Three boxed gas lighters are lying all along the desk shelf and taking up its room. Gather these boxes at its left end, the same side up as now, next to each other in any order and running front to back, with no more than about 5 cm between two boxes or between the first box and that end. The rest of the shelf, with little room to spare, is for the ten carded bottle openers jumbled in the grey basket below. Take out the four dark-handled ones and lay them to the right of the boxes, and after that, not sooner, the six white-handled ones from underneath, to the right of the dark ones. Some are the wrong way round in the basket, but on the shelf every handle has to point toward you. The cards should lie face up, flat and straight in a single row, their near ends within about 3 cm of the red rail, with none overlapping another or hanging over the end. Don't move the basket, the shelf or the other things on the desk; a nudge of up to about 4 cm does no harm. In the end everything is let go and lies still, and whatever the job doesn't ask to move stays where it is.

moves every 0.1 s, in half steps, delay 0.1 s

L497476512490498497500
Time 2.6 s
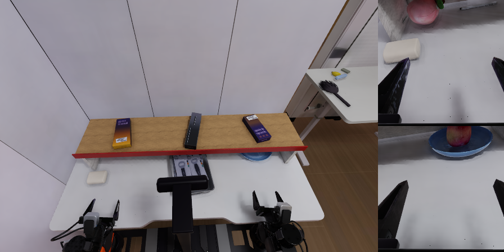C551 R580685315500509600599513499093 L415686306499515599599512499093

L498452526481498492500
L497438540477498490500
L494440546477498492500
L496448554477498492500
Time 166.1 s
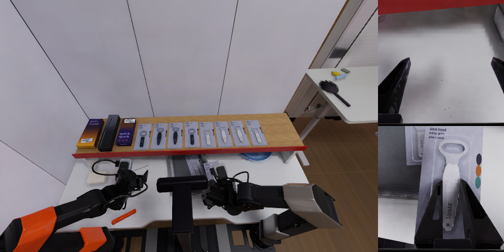C551 R530678324486568572597496523018 L443677335505559581600499494092

R556446506504506506490
R559446511504506506490
R559448517504508506490
R561450521502508506490
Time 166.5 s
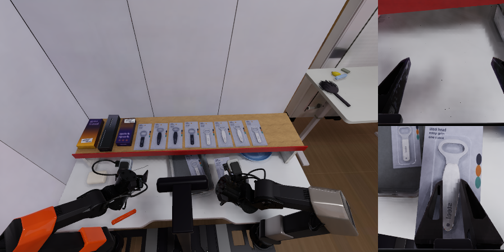C551 R542668326487567573598497520018 L443677335505559581600499494092

R562454529502508504490
R565458535504510506490
R563466539504510506490
R561470543504512506490
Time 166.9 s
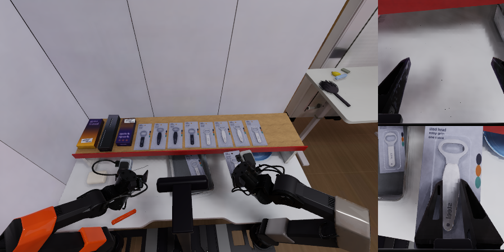C551 R551662330487568572598497521018 L443677335505559581600499494092

R559476545504512504490
R558480547504512504490
R560484549504514502490
R562486551504514502490
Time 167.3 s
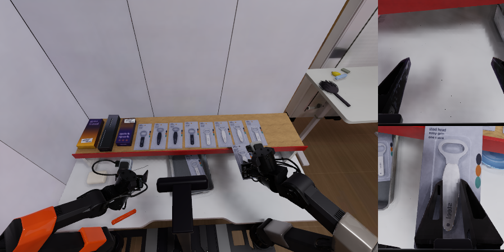C551 R561659338487567573598499519018 L443677335505559581600499494092

R562488555502512502490
R565490559500512500490
R565494561500512500490
R565498563500510500490
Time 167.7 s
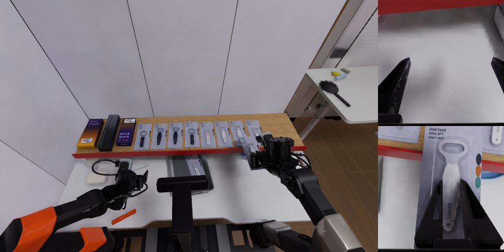C551 R571657347488566574599499517018 L443677335505559581600499494092

R563500561500510500490
R563502563498510500490
R561504561498506500490
R561506563
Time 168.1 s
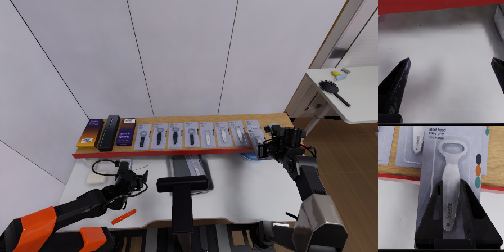C551 R580657358490566574599499515018 L443677335505559581600499494092

R561508561498506500490
R561508561498506500490
R559512561
R559514563500506500490
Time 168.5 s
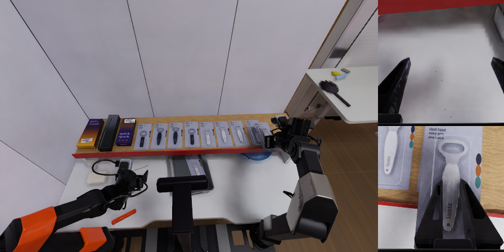C551 R589657367491567574599499513018 L443677335505559581600499494092

R559520561
R557522559
R550532550
R545542544
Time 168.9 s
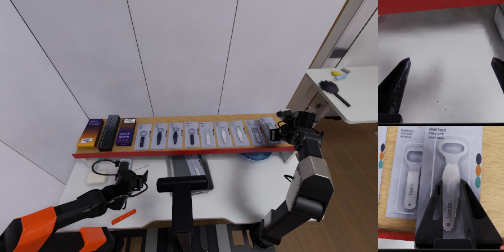C551 R598660377492566575599499512018 L443677335505559581600499494092

R528552526
R515560511
R504550500
R504532498
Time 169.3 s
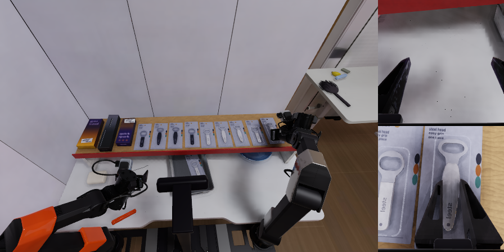C551 R603668382493566575599499511018 L443677335505559581600499494092

R504514500500502502515
R504508500498502502515
R504506498498502500512
R504502500
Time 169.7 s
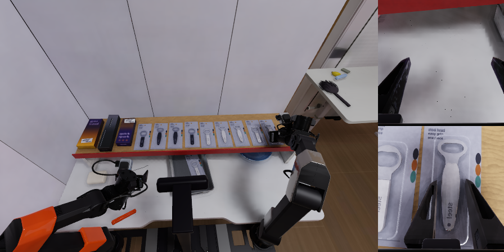C551 R602670382492566575599499511031 L443677335505559581600499494092

R504502500
R504502500
R504502500
R502490494
R503476490
R504452480
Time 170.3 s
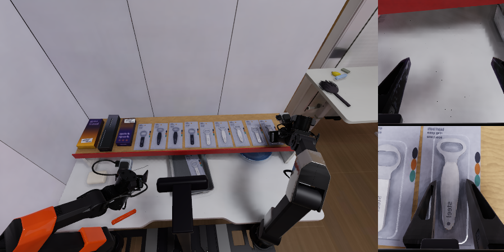C551 R603670381492567574599500511031 L443677335505559581600499494092

R506428476
R505440486506500498500
R502468496506500498500
R500492498
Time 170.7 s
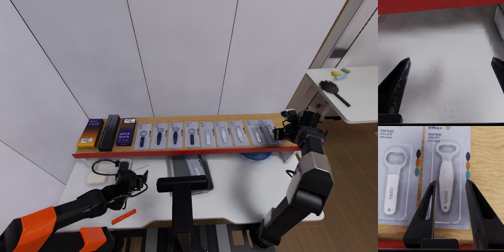C551 R604661378493567574600499510031 L443677335505559581600499494092

hold
hold
hold
hold
R475496486502498500540
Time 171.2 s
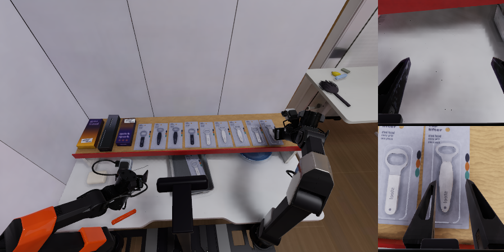C551 R604661378493566575600499510031 L443677335505559581600499494092

R450494472502498500540
R433490461502498498540
R427484460506498498528
R425484460506498498516
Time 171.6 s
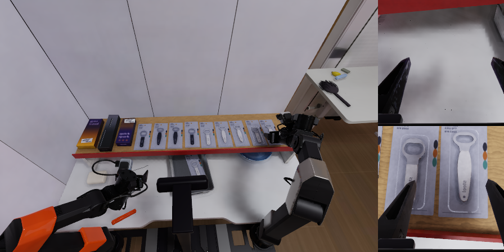C551 R594661372494567574600500509087 L443677335505559581600499494092

R425486458506496498505
R423486458506494500500
R425486458506496500500
R425488460506496500500
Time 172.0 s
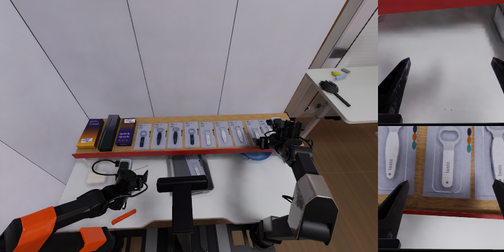C551 R583660365494566575600500508092 L443677335505559581600499494092

R421490460506494500500
R421494460504492500500
R421496460504492500500
R421500462504494500500
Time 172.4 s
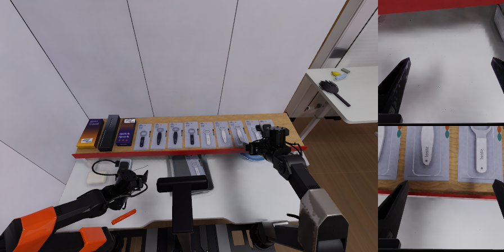C551 R571659359494564577600500507092 L443677335505559581600499494092

R419506461504492500500
R419514463502490500500
R419518465502490500500
R418522469502490500500
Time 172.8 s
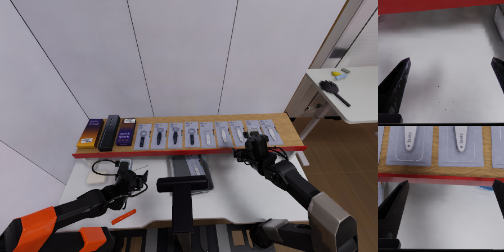C551 R556661351494562578600500507092 L443677335505559581600499494092

R418526473502490500500
R420534478500490500500
R419536480500490498500
R421538484500492498500
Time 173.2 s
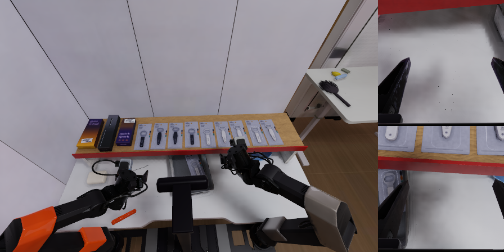C551 R545665348492561579600501510092 L443677335505559581600499494092

R419540485498492498500
R423544488498492498500
R423544490500492498500
R425544490500492498500
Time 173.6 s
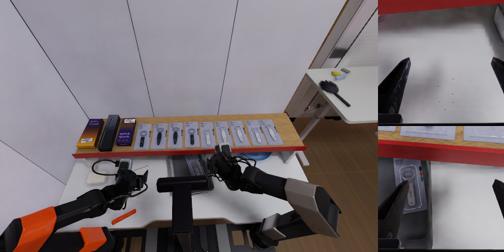C551 R531671346489560579599502513092 L443677335505559581600499494092

R425546490500492496500
R427544490500494496500
R427544490500494498500
R450530494
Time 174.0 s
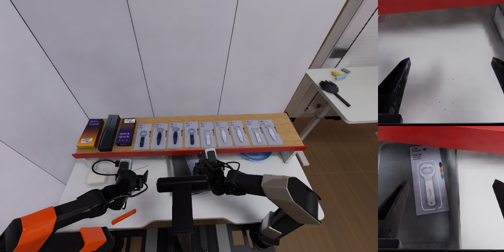C551 R518678345487559579599501516092 L443677335505559581600499494092

R456526496
R454522496502498500500
R450522496
R468520495
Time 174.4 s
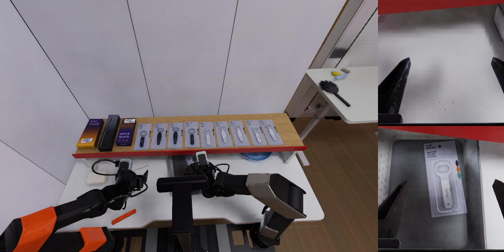C551 R510683344486559580598500517092 L443677335505559581600499494092

R474514496500496500500
R474510496
R474510496
R476510498
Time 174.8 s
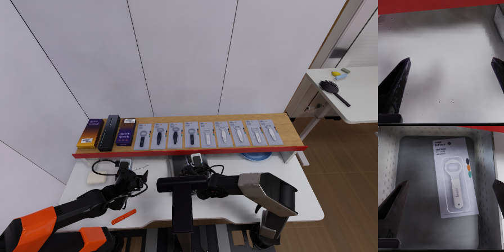C551 R505686344485559579598500519092 L443677335505559581600499494092

R478508498
R480506498
R480508496
R480508496
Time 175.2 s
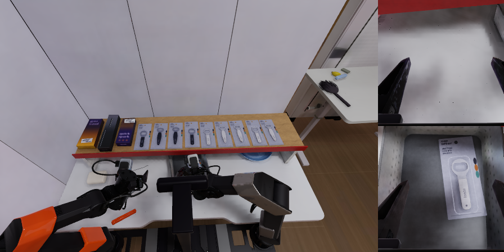C551 R503687344485559579598499519092 L443677335505559581600499494092

R486504497
R490500497
R494498498
R494498498
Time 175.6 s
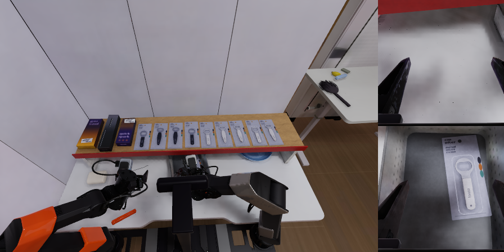C551 R501688343485559579598499519092 L443677335505559581600499494092

R496498498
R496498498
R496498500
hold
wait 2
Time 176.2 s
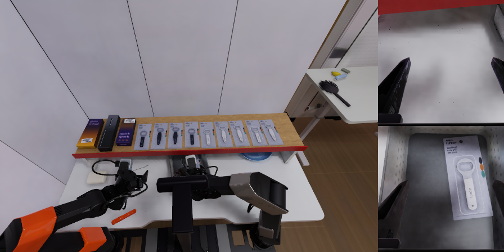C551 R501688343484559579598500519092 L443677335505559581600499494092

hold
R509520511498506500460
R518540520496514500460
R528556528494518498467
R532564531493520493486
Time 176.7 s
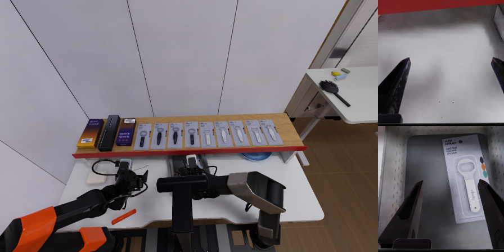C551 R501691345487559579599503514054 L443677335505559581600499494092

R532564531490520495495
R532562531490520495500
R524558520494514496500
R515554511496506496500
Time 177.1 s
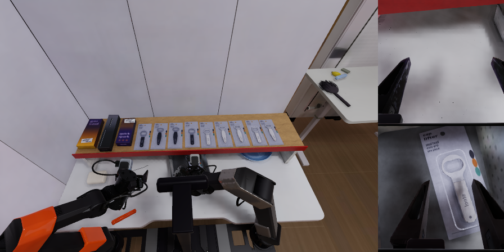C551 R506701351497563578600503501045 L443677335505559581600499494092

R510542503
R510530501
R508518501498502498460
R506510500498502498460
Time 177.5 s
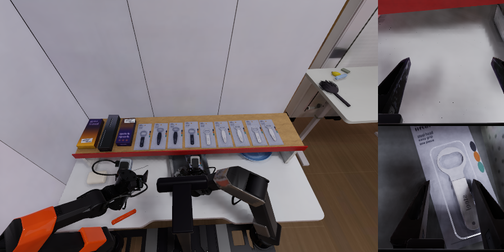C551 R507707351499563577600502500031 L443677335505559581600499494092

R506506500498500498469
R504506500498500498481
R504506500498500498482
R506506500498500498482
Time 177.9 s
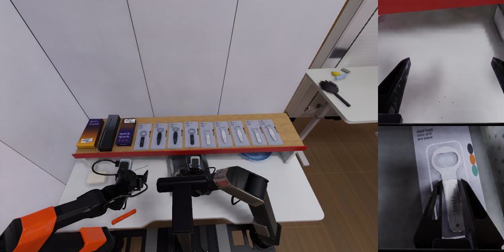C551 R507707352499563578600502499019 L443677335505559581600499494092

R504478500
R504450500
R504410500
R496376504504500506490
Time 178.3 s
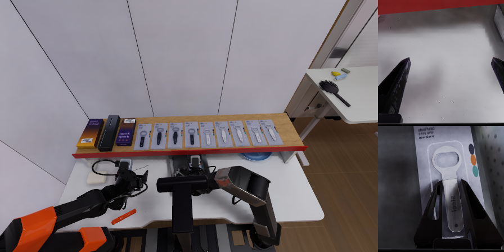C551 R509703350503566575600496500019 L443677335505559581600499494092

R492404505505500510490
R494450504505500508490
R500484500
R500494500
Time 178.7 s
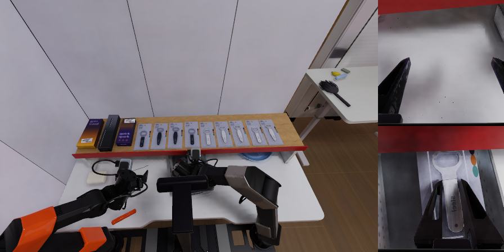C551 R508690352500564577600501500019 L443677335505559581600499494092

R500494500
R500496500
hold
R517492483
R535486465500502500490
R546480452
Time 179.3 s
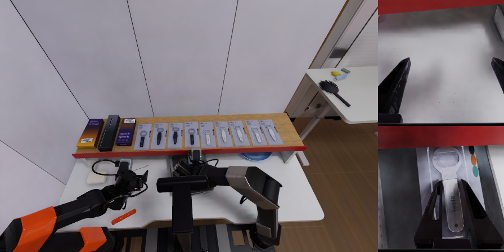C551 R509690350501565576600500499019 L443677335505559581600499494092

R548476450
R550478448502502502490
R554480448
R552482448
